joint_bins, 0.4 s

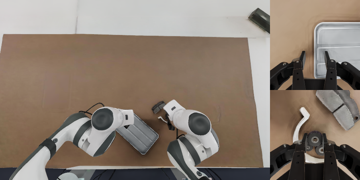R joints 11 2 13 -144 -1 147 -55, 421 -201 18, 0 0 -100, 99 -14 0, 31. L joints -31 10 -10 -132 -7 142 9, 407 77 19, -7 -8 -99, -64 -76 11, 45. Camera 472 11 764, 13 -2 -99, 1 -100 2

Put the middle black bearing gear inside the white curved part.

128 128 128 128 128 128 128 128 128 128 128 128 128 128 128 12
